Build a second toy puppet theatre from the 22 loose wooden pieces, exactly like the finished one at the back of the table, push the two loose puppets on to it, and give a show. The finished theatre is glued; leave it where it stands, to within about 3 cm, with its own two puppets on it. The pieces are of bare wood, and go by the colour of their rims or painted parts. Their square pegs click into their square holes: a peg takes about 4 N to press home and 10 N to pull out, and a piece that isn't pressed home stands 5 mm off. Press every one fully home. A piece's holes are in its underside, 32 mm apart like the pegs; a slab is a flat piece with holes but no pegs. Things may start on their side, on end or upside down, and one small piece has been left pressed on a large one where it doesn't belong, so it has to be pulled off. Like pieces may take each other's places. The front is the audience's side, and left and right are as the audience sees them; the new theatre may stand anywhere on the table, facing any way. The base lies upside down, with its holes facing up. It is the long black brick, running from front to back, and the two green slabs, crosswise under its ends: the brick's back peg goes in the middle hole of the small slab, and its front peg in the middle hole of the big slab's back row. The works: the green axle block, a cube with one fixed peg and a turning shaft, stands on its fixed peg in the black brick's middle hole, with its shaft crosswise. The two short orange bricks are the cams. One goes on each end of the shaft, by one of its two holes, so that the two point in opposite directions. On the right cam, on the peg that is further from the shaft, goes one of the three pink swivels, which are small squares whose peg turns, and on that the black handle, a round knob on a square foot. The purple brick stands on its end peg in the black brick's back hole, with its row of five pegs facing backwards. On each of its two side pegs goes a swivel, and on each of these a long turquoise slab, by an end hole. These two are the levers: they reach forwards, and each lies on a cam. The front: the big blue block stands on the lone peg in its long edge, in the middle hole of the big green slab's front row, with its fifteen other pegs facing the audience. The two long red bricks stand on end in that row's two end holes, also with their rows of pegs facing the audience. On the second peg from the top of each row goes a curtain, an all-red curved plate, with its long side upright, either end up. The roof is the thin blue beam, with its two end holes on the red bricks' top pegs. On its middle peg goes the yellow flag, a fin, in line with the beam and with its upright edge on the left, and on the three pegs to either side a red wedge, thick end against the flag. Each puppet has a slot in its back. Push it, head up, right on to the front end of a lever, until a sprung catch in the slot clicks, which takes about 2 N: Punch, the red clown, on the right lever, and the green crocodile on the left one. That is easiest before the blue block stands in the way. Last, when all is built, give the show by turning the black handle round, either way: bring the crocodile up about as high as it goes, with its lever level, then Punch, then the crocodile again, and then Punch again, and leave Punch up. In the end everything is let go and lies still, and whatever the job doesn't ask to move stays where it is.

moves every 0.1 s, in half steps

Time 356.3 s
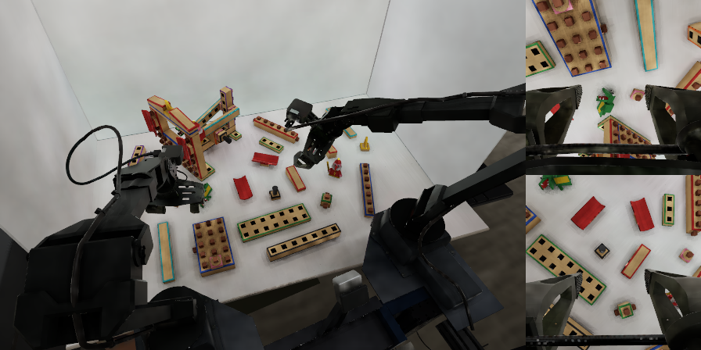C549 R524648396462587532448508415068 L445660358494598521400494498068

L489502499495512507500
L477506498489524512500
L454508502483544523492
L437508509479558528492
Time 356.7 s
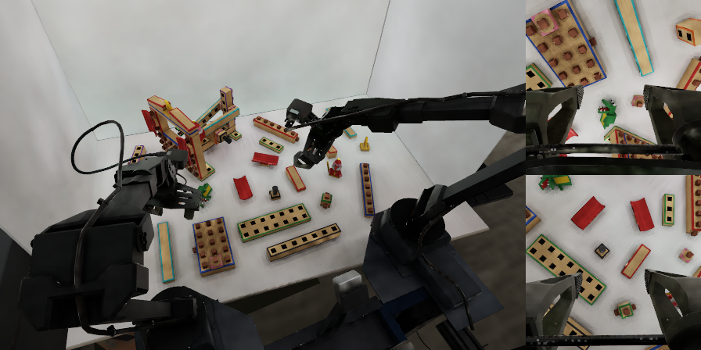C549 R524648396462587532449508415068 L441663357489599513402487517063

L423516508471570533486
L413524503463576534490
L406528502458578534494
L404530498454578532500
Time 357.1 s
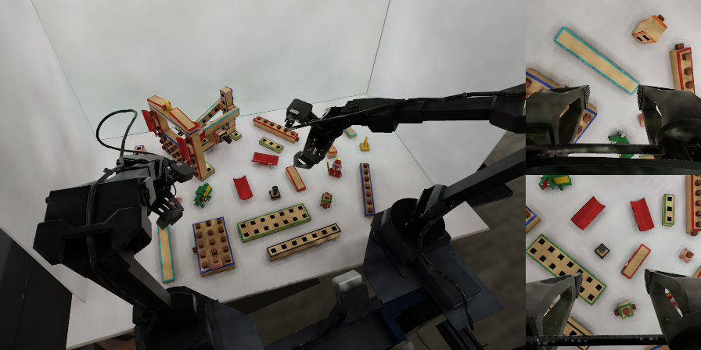C549 R524648396462587532449508415068 L426669356473596498426481564051

L400530504451574529500
L396528511453572528500
L403538513463556521500
L410548512475540517500
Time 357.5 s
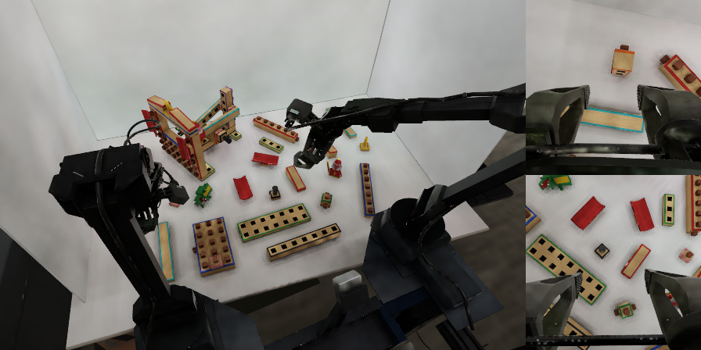C549 R524648396462587532449508415068 L410677355456589485459495591051

L437544507485522510500
L459538501492510507500
L478518505500506503500
L488502508
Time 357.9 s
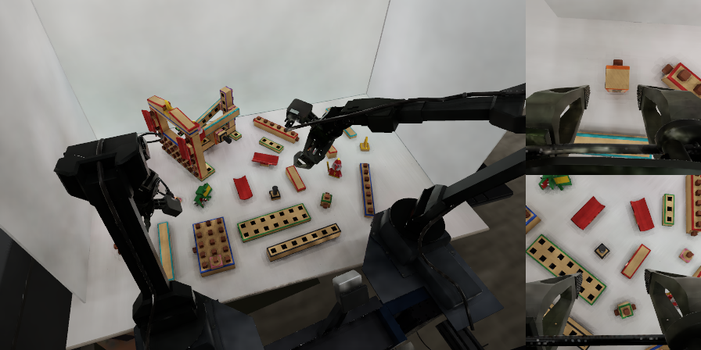C549 R524648396462587532449508415068 L404684355453587484466499594051

L492494507
L494494505
L494494505
L495494504
L495494504
L497494505
L497494505
L498494504
L498496504
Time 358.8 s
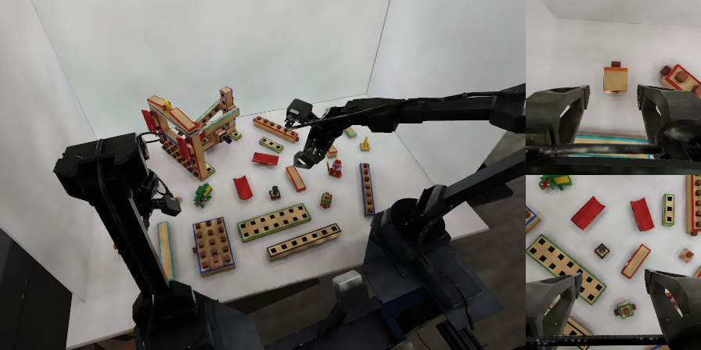C549 R524648396462587532449509415068 L404683355453587484466499594051

L498496504
hold
hold
hold
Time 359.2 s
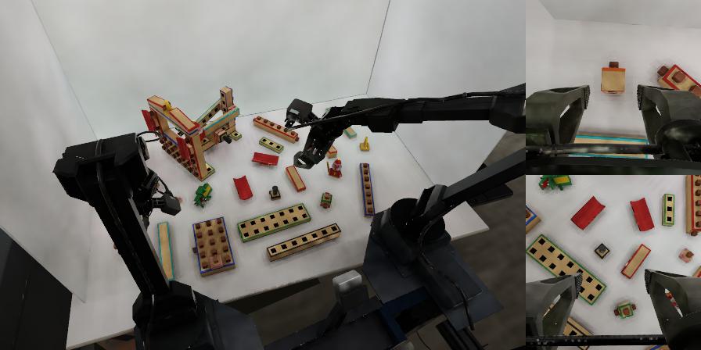C549 R524648396462587532449509415068 L403683356452587485466498594051

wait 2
L494516500
L489532502503502500500
L482548497
L480556489
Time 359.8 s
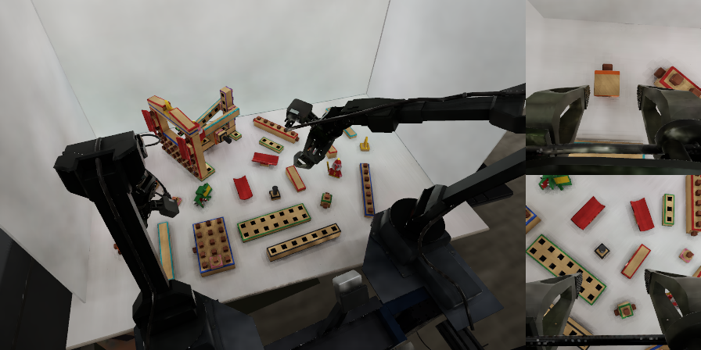C549 R524648396462587532449509415068 L401687357452587488468495595051

L482552482
L485548479493502498500
L494534481493502498500
L501520483
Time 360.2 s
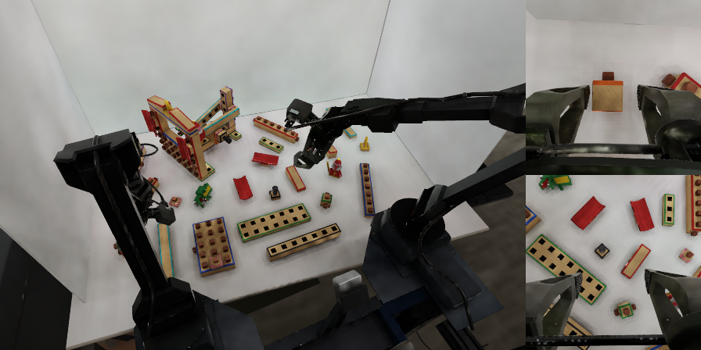C549 R524648396462587532449509415068 L398693355452586487469497595051

L504512489
L505510490
L506510489
L505510490
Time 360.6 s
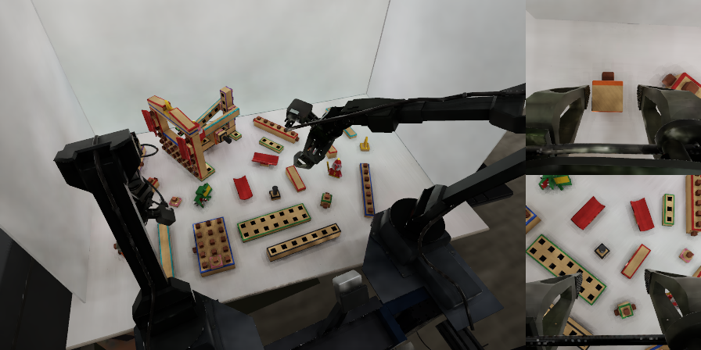C549 R524648396462587532449509415068 L398693355451586487469497595051

L505508490
L505506493
L505504493
L502502496
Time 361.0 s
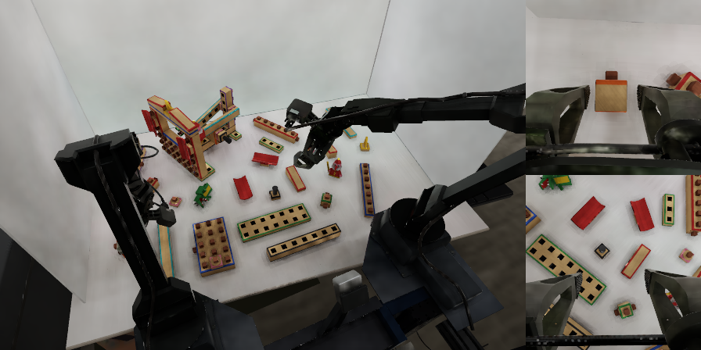C549 R524648396462587532449509415068 L398694354452587486468498595051

hold
hold
hold
L500500500500500500460
L502500499500500500460
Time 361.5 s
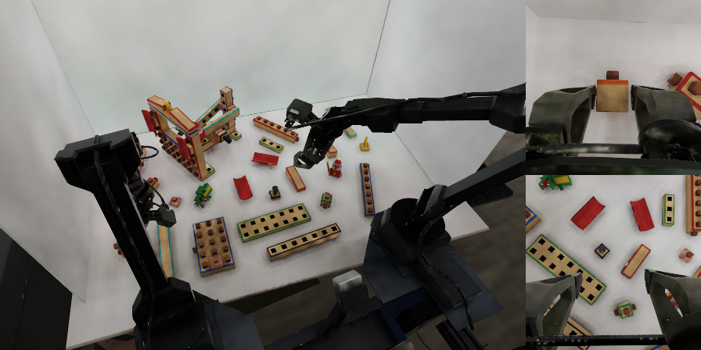C549 R524648396462587532449509415068 L398694354452587486468498595034

L500500500500500500464
L500500500500500500470
L500500500500500500470
L500500500500500500470
R499496498491514505500 L500476494496500501490
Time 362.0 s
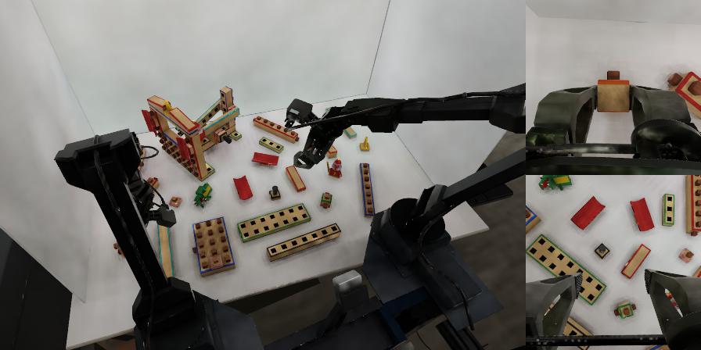C549 R524648396462587531448508415068 L398694354452586485468499595031

R497494500482526510500 L498450489493500501490
R486482499467546523495 L508416485500484500490
R479474500455562531495 L515396484509466498490
R465460499443574538486 L547398484521438490490
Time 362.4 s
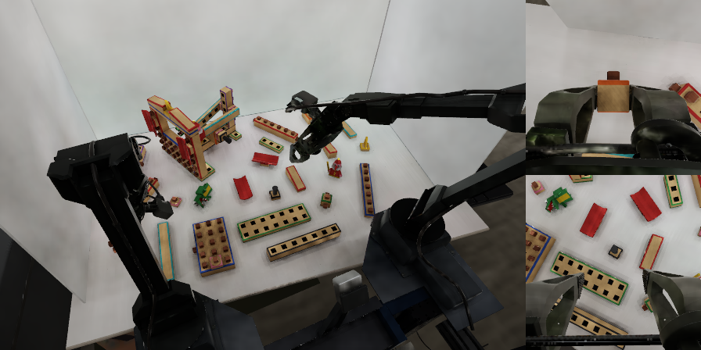C549 R522645395458587524427482434061 L401681349456587478455500590031

R455452497437578544488 L570408490529416485490
R451444498433578547492 L590422507533408477490
R449440499431578549500 L603430522535406470490
R450438503427578547500 L612436538532412464490
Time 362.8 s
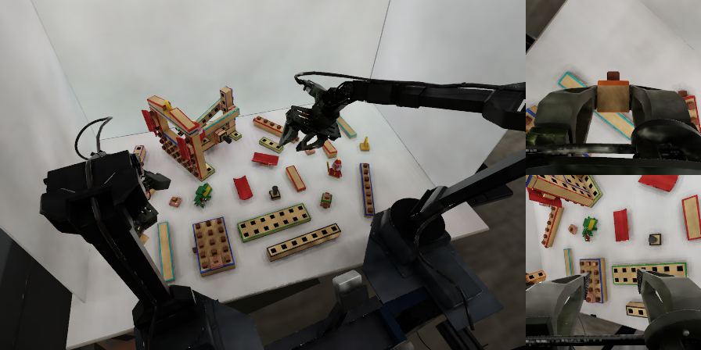C549 R515637394442581512418443491051 L417669347483595475414497551031

R450438506425574548500 L617436547530416461490
R451442513424570547500 L619436561525424455490
R454444521426568545500 L621432573524430451490
R454454524436558539500 L620430581520434446490
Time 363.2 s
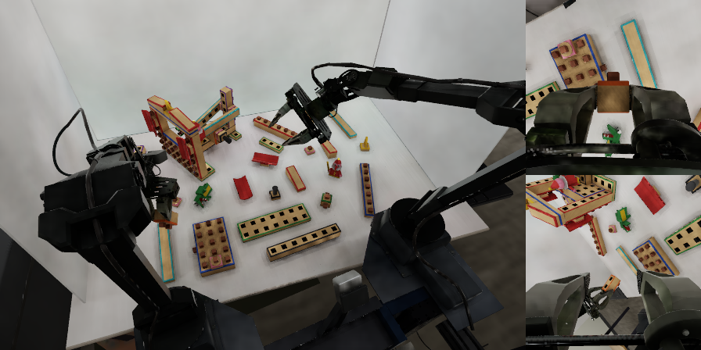C549 R508629395427568506441433546051 L436662353514598485402516509031

R453466525446546533500 L618428588517440443490
R452488515470526520500 L618428591512446440490
R457506508488510510500 L616426592508448435490
R470508499495502504500 L617430590500452429490
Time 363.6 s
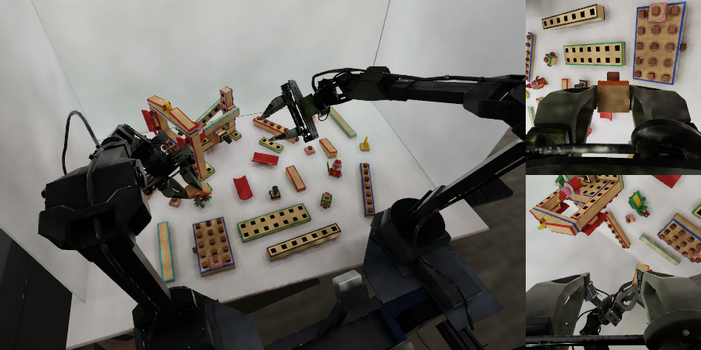C549 R501628398420559507462441571051 L460650367555583503421554472031

R483500496 L613430588494454426490
R493494498 L607432582486454420490
R494492500 L603432577481456416490
R496492498 L590434571473454410490
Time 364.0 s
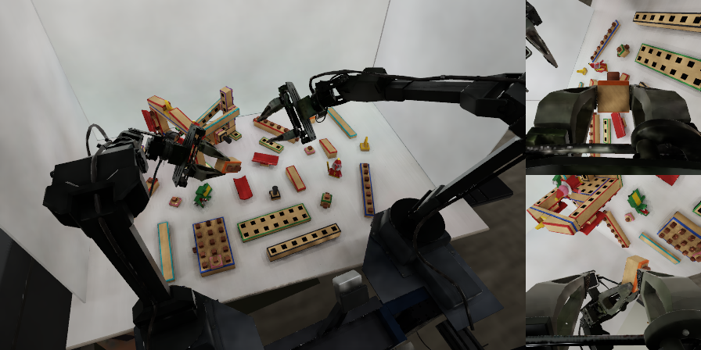C549 R500629398420559506462441571051 L479640380585550517466577446031

R496494498 L579440564466452405490
R496496498 L552454561466452411490
R496494498 L531464555465452419490
L509480545472462440490
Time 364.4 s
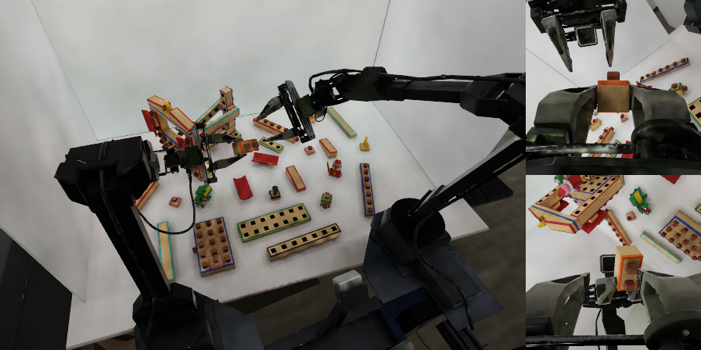C549 R499628398419558506463441571051 L488633389593510537522565427031

L497490534479470457490
L496494520490482477490
L498494510498492489490
L500492506
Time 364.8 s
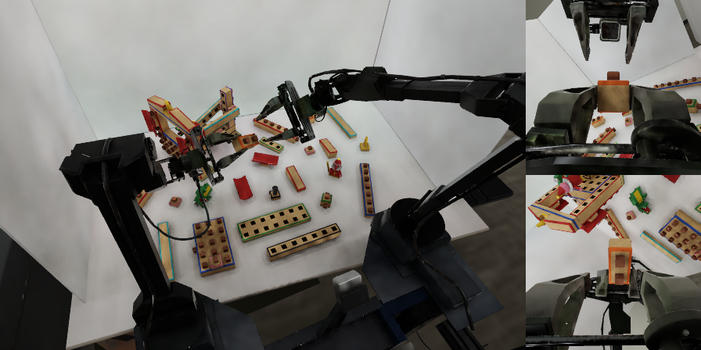C549 R499628398419558506462441571051 L488633392589500546538556426031

L501494504
L501494504
L501494504
L501492502
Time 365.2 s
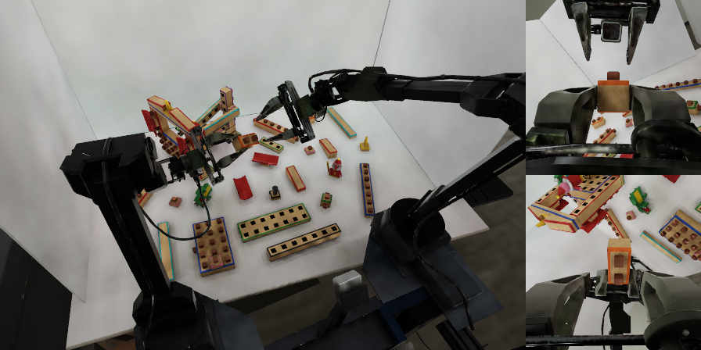C549 R499628398419558506462441571051 L488633392589499546538555426031

L501496502
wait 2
L500496503
hold
R489514502
R477528501
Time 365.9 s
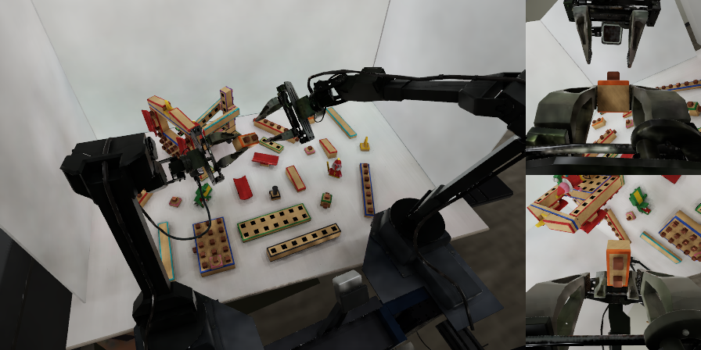C549 R499628398419559506462440571051 L488633392589499546539555426031

R464538502
R459542501497500500500
R460536503
R464532502494500500500
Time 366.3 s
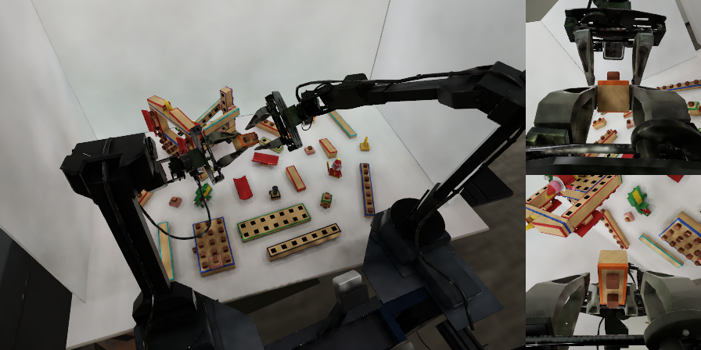C549 R492635398419559505461441571051 L488632393589499546539556426031

R477518501
R490506501
hold
hold
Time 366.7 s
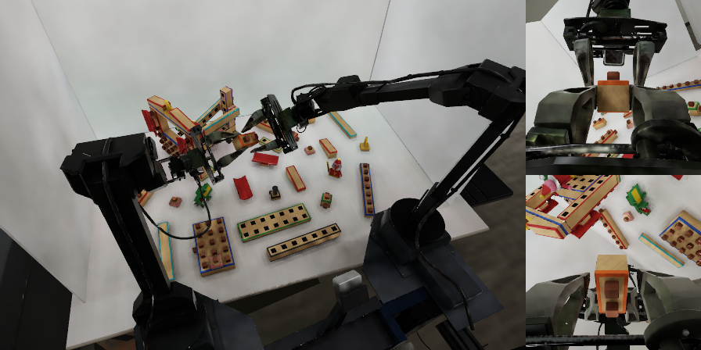C549 R489638398419559504461442572051 L488632393589499546539556426031

hold
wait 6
R500498500501500502460
R500500500500500500460
R500502500500500500464
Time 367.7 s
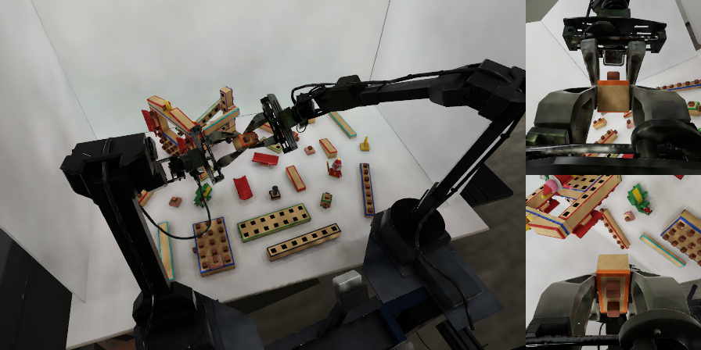C549 R489637398419559504461442572031 L488632393589499546539556426031

R500502500500500500470
R500500500500500500470
R500500500500500500470
L502500499500500500514
L502500499500500500514
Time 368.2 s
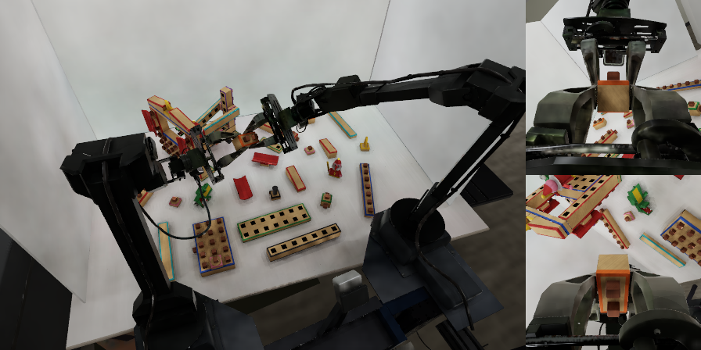C549 R489637398419559504461442572031 L488632393589499546539556426037

L502500499500500500511
hold
hold
hold
L468498488
